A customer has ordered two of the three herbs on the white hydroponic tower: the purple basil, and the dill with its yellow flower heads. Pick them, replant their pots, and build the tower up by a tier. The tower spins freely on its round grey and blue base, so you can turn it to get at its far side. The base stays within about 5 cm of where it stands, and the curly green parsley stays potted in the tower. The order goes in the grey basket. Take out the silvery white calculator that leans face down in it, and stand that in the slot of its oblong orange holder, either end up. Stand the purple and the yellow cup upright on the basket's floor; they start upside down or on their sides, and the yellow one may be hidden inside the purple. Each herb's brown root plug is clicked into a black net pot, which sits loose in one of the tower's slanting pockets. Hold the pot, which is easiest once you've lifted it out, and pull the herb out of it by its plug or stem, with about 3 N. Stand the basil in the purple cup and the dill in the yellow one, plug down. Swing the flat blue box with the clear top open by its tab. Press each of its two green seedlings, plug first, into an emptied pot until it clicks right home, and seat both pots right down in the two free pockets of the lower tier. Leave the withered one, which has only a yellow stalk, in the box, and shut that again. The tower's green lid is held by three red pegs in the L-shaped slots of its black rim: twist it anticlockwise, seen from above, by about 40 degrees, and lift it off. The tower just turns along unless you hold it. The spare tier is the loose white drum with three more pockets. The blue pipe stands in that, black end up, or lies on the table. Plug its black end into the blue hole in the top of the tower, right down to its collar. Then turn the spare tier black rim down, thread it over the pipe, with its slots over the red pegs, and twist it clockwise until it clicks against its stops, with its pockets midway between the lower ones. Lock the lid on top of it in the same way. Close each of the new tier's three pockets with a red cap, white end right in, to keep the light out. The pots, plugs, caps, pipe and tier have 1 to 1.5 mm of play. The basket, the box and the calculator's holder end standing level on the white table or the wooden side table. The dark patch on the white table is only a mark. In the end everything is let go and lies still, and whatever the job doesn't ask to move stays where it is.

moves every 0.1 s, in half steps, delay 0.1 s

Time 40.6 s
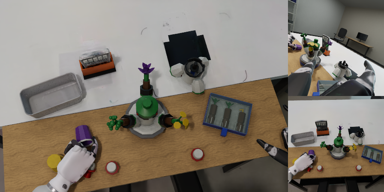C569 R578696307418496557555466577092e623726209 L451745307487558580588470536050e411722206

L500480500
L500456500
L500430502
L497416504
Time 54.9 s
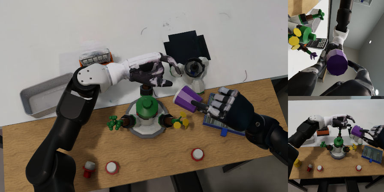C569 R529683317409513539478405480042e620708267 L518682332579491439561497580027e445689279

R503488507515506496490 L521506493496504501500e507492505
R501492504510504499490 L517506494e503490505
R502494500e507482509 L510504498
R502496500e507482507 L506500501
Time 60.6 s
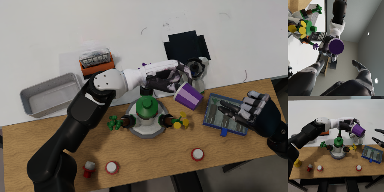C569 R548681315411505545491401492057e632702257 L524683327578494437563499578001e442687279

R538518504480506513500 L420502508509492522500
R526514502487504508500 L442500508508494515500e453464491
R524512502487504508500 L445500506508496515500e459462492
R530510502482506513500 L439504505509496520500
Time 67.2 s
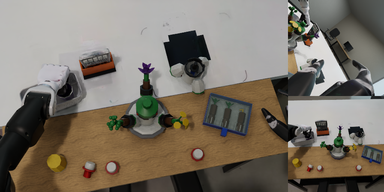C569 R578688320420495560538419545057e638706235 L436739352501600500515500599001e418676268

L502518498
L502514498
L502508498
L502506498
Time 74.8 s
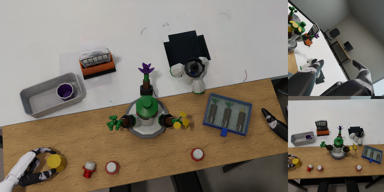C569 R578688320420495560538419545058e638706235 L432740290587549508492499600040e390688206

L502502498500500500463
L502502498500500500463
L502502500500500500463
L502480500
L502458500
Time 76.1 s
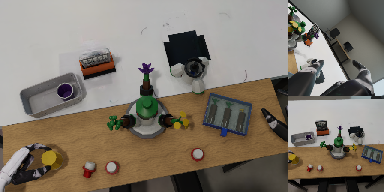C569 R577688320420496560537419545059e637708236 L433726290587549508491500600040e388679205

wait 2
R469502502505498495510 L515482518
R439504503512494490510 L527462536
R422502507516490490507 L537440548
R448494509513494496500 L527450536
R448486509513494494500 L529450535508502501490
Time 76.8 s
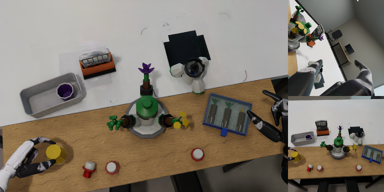C569 R567690320417497556530414541065e634711240 L437720295587549507491500600040e388679208

R434486508516494490500 L533450539508500501490
R422482509518492488500 L542438547512502500490
R446482508513494496500 L530454533510502499490
R448474509513494496500 L528458528514502500490
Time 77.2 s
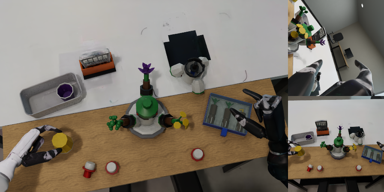C569 R554688321414498552522408533065e628714248 L443712302587549509492495600040e389679213

R436474507514494490500 L528460530518500501490
R424466507516490488500 L535452534522502501490
R447468504513492494500 L525464524514502500490e502494525
R449462505513494496500 L523468520516500500490e503494521
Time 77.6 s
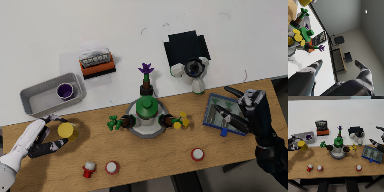C569 R544684321412500548514405527065e623715254 L448706307586548514492486599040e389680217

R440464507513494492500 L525466522522500501490
R428454506516492490500 L529462522528502502490
R451460505511496496500 L524474516518502501490
R451456503508496499500e464502537 L524474514518502499490
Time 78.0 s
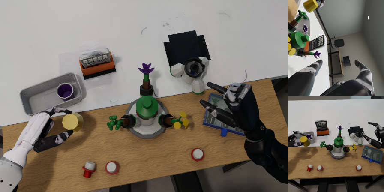C569 R533679323411503546507402521065e617715263 L452701311585548521492471595040e390682221

R443454502507496497500 L526470518524502502490
R431444500508496499500 L531464521526502500490e508510525
R452452497508496501500 L524472514518502499490e505502521
R450452497506496501500 L525474512518502501490
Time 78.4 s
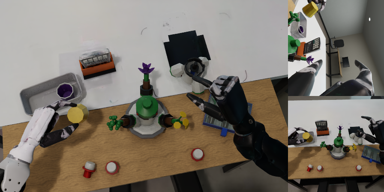C569 R524673324411503545505402518065e610714270 L456695314585545528493457590040e392685224

R445450502 L528470516524502502490
R435440501e429504540 L534466517526502500490
R429442502504496503500e418508538 L538462518530502500490
R424450507501496506500 L541460520534502501490
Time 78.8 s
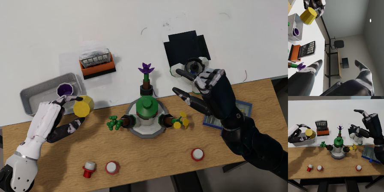C569 R515665325411504545504402517065e602714275 L460691317584542535494444582040e394687228

R440466507501496504500 L534468515526504500490
R467478501 L536468515526504500490
R488488498e474514498 L538462518534502501490
R498496502e477520491 L548456517540502500490
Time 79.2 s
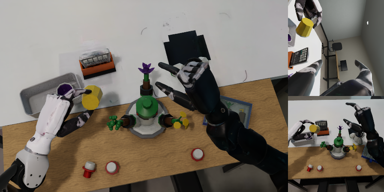C569 R508661326410503544505401516065e593715279 L467684320584536542497427568040e398692234

L550458516540502500490
R496508499 L553460514538502502490
L551462514538504502490
Re485514492 L553460510540504502490
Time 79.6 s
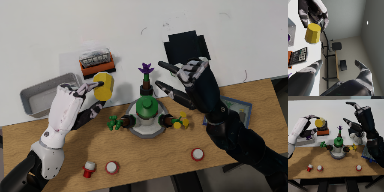C569 R508661326410502544505401516065e590717277 L477676323583524551500409542040e405698243

Re481518489 L553460510538502502490
L562458505533504499490
R496504499 L564458503526504500490e548518547
L556464502518502499490
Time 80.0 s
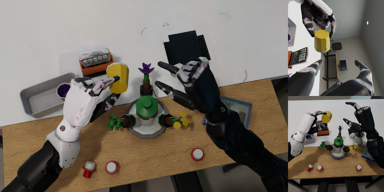C569 R507661326410502544505402517065e589719276 L487670324583515553502403524040e411701249

L544468500510502498490
Re485512492 L539472498
Re483514491 L535476495
L531480493
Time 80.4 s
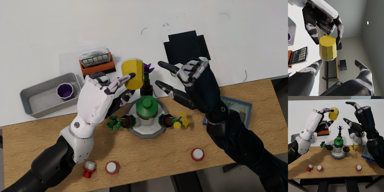C569 R508660326410502544506401516065e588719276 L493665324583512554501402520040e416702254

R498504500 L525484496504500501490
L521488497
L519488497
Re489510494 L517490496
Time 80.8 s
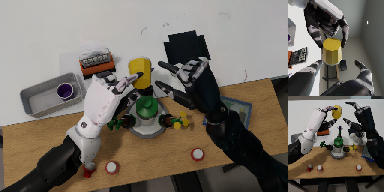C569 R507661326410502544506402517065e586721275 L497663323583511555501402519040e419702257

Re487510492 L517490496
L517490496
R498502498 L513492496e513510506
L508494497e510510501
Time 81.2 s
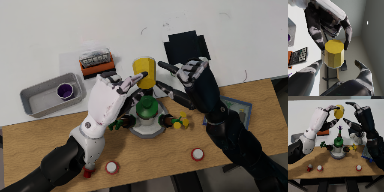C569 R507661326410503544505402517065e585722274 L500662323583512554502402519040e420703258

L502494498
L500500500
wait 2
R489502504
R483504508
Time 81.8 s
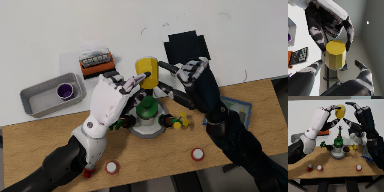C569 R507661326410503544505402517065e584722274 L500662323583512554502402518040e421703258

R480502509498500502500
R481498505
R486494502
R487494504
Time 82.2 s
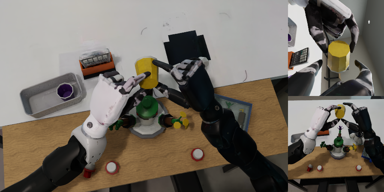C569 R504663328410504544505402519065e582722275 L500662323583511554502402518040e421703258

R487496504
R483496506e477502503
R485496504e478502501
R492494501
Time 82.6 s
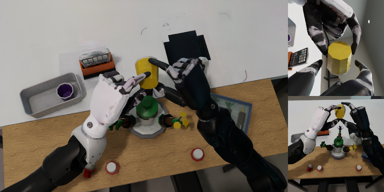C569 R502663329410503544506402518065e580722275 L500662323583511554502402518040e421703258

R494496499
R498496500500500498460
R498496500500500498460
R498496498500500500460
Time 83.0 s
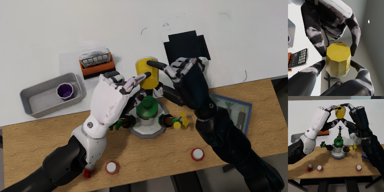C569 R502663329410503544506402519047e579722275 L500662323583512554502402519040e421703258

R498496498500500500460
R498496498500500500460
R498496500500500500460
hold
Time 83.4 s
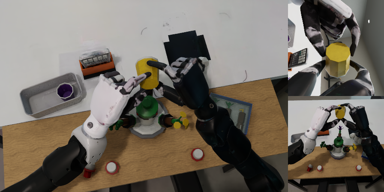C569 R502662329411504545505402518047e578722275 L500662323583511554502402518041e421703258

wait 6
L500502500502500500525
L500502500502500500525
L500500500502502500520
L502500500498502500505
hold
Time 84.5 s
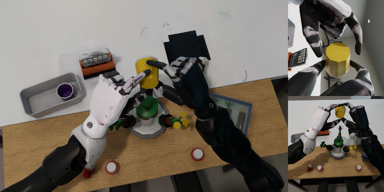C569 R502662329411504545505402518047e578722275 L500661323584511554502401517057e421703258

hold
hold
L485500492
L474498482
L472498484
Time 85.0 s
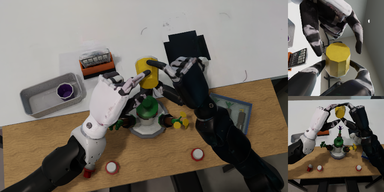C569 R502662329411504545505402518047e578722275 L498661321584510553501402517057e420703257

L474500486
L478500487
L479502489
L483502491e492510483
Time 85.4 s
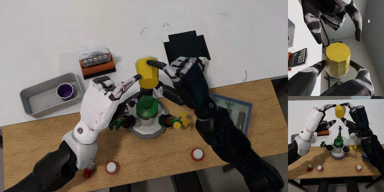C569 R502662329411504545505402518047e578722275 L494660319584511554501402518057e416703253

L485500492e494510483
L485500490
L485502490
L487502492
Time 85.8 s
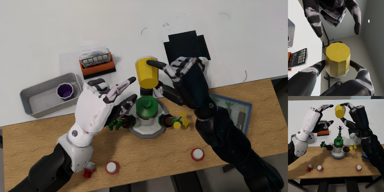C569 R502662329411504545505402518047e578722275 L492660317584511554501402518057e415704251

L492502497
hold
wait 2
R500502500487490504490
R500500498476482509490
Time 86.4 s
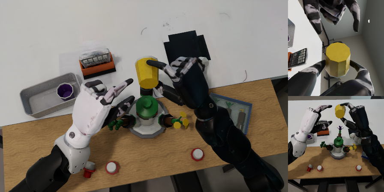C569 R501663329409504542506403522047e578722275 L491660317584511554501402518057e414704250

R500498498472480510490
R499498496472478512490
R499498496470478512490
R498498498470478510490
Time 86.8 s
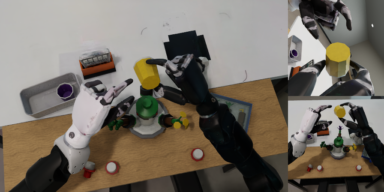C569 R501663329403504524508412546047e577722275 L491660317584511554501402518057e414704250

R498498498470478510490
R498496498472480510490
R498496498472480512490e478504497
R496496497472478512490e476504496
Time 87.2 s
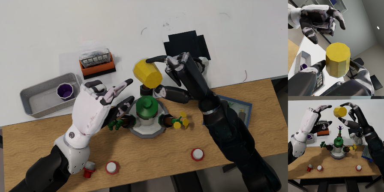C569 R501663328400500508506424564047e576722275 L491660317584511554501402518057e414704250

R496498497470478512490
R496502499468478509490
R498498500470478510490
R496496499470478510490 Le506510499
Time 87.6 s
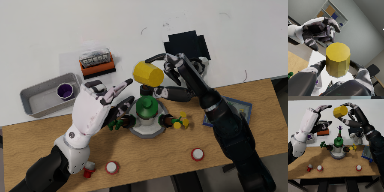C569 R501663327400493495500438578047e573723275 L491660317584511554501402518057e414704250

R496496499470480512490 Le506510499
R496498499470480512490
R494498499470478512490
R496498499470478510490
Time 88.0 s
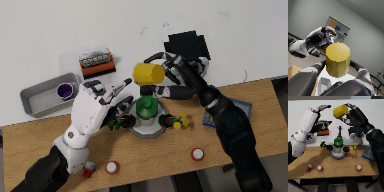C569 R501663327404482481490458590047e571722276 L490660317583511554502402518057e414705250

R496498499470478510490e504490511
R496496499470478512490e526484516
R497500504473480508490 L503500496516494504465
R505502509473482506490 L503500494527486510465
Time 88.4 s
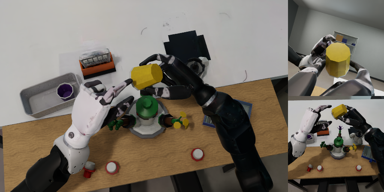C569 R499662326411467470476477594047e574720278 L491660316582509557504401510034e415705250

R505500507471482508490e543474521 L503502494531484509483
R503502507471482506490 L503504496531484509500
R505502509475482506490 L504506499529484510500
R505498509473482508490 L504506499529484510500e518520501
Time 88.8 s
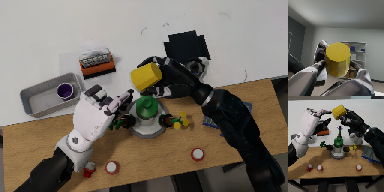C569 R500662326417456465465493593047e579717280 L491659315575502566511401491024e417707250

R499500504471480508490e526478516 L503504496529484508500e518522499
R501500504473480506490 L501504496529484506500
R505498507475482508490 L501502496531482509500
R501500506473482508490 L500502498531482511500
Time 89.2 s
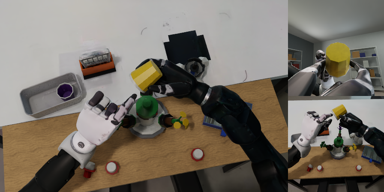C569 R500662326427442464451509586047e582714282 L492660313567492574521407471024e419710251

R498502502471480508490e518480513 L502502498531484511500
R500500502471480508490 L502502498531484509500e522522501
R503498507473482508490 L506500501529484508500e530526502
R501500504473480508490 L506498503527486506500
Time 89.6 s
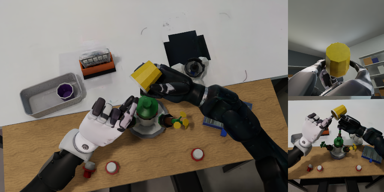C569 R499662325438428468435524572047e584712283 L493660313559479578534419453024e422712252

R498502502485488504490 L507498507516492502500
L506494513508496501500
R502496502e524474514 L508490511506496501500e525510512
Re530468515 L510488512506498501500e527512512
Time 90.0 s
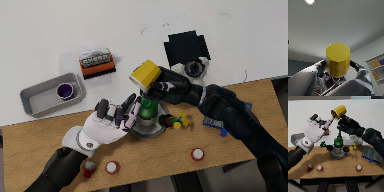C569 R498664324440426470431528567047e586709285 L495660315556475579537423449024e426714253

R505496505 L510490512504498499500
R507490505 L506494511
R504494503 L503494507
R502496500e511484506 L502494502
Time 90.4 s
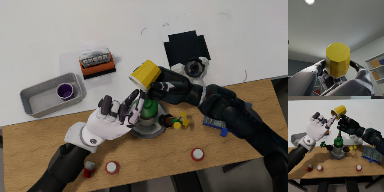C569 R499663325440427469432527568047e589707286 L496660316556475579538423449024e429715254

R502496500e511484506 L500496500
R502496500 L500496500
R504492503
R502494500
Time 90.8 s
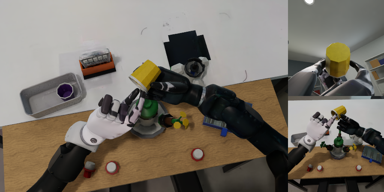C569 R499664325439427470432528568047e590705286 L496660316555475579538423449024e429715255

R502496500
R502496500
R502496500
R502496500
R502496500
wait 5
L505498509502500500500
L510496514
L512494516
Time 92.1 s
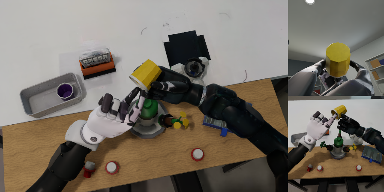C569 R499663325440427469432527568047e590705287 L496659318555473579538423448024e430714256

L510494514
L507498509e519506507
L507498507e519508505
L507496509
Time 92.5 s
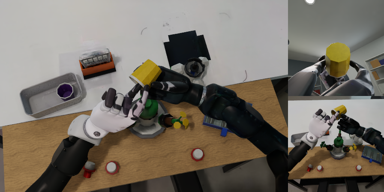C569 R499663325440427469432527568047e590705287 L498657320555472579538424447024e433714258

L508498513500500498500
L507500509
L504498503
hold
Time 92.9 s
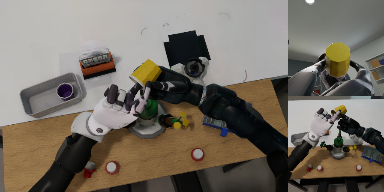C569 R499663325440427469432527568047e590705287 L499658322555472579537424447024e435714259

L500500500500500500476
L500500500500500500476
hold
hold
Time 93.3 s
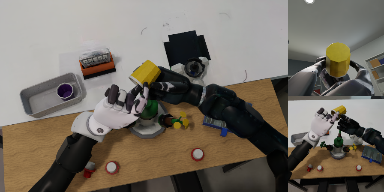C569 R499664325439427469432527568047e590705287 L499657321555472579537424447001e435714259

hold
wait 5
R500498500500500500525
R500498500500500500525
R500498500500500500521
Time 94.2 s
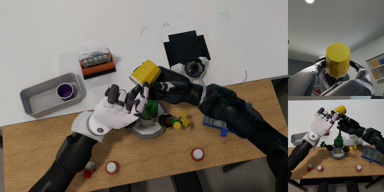C569 R500662326440426469432526569061e590705287 L499657321555472579537424447001e435714259

R494508497499498496506
R494512497
R494510497
R494510497
